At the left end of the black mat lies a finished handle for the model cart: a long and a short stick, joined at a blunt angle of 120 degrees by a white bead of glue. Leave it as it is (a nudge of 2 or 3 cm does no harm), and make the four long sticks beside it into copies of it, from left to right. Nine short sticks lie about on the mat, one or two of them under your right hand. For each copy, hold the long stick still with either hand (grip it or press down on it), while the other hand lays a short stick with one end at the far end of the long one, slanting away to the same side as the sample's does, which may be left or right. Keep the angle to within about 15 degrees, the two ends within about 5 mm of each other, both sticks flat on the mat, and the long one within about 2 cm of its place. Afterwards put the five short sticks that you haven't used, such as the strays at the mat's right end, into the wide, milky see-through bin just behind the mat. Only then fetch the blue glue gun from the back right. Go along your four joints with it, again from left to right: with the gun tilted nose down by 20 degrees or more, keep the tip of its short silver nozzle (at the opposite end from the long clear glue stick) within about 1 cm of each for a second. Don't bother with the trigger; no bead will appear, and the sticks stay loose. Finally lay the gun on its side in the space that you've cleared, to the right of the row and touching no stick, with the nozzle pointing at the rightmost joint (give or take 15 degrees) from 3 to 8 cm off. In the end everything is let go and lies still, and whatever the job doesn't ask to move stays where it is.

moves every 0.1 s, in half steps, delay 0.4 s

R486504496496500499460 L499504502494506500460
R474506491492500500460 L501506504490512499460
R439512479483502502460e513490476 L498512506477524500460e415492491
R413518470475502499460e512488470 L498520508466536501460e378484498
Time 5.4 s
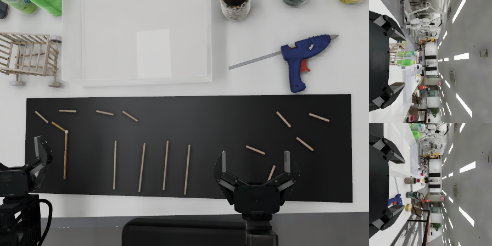C581 R506673250498496600600503502107e510652113 L390663255494487599600506507107e395655116

R384522460469498498460 L504518507462548508460
R377526456465502499467 L503522511458550511467
R371526455464502503482e484500498 L493516517460548516483
R369524456466500503493e493508519 L493514519462550519494
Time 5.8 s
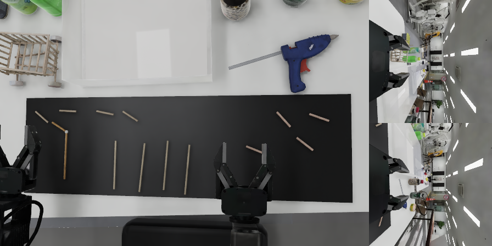C581 R498675247501506600600503499060e510651110 L391666256507501600600504493060e385654116

R370524460468500502500 L491518518463550523500
R369526462468500502500 L492520521466548526500
R371530465468500502500e490524576 L497526520467550530500
R373532465469498500500e494524598 L497530520468550535500
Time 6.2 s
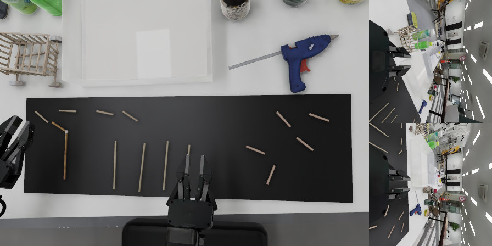C581 R475682238504532595600501496022e507650108 L392673257541533585589503455022e362648125

R383534472473498499500 L494530521474550536500
R389538474477498500500 L494532521475550539500
R412536482484498500500 L494538521480550542500
R432534490488498499500e492498597 L496538522484550543500
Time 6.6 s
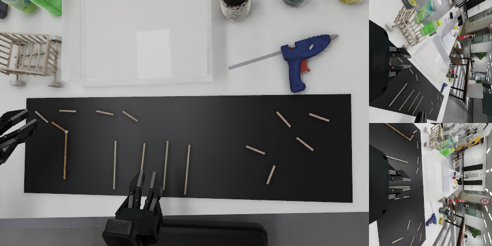C581 R450690229506555583600501492021e503654119 L392679259558562553566502425022e347637147

R457524497494500498500e495496571 L499548520487548542500
R476514504499498498500 L499552520491548541500
R491508502 L498554516494540536500
L498554514496532530500
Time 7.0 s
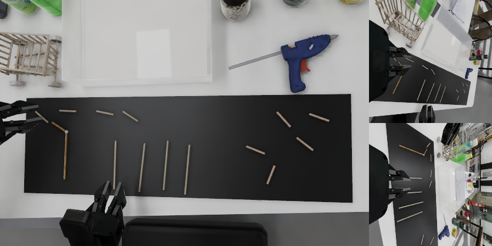C581 R430699222505569572600501492021e501656137 L390688262550585519534502406022e347628168

L498542508497520518500
L499530504499510510500
Re507498514 L495514503500504506500
Re507498514 L502504501
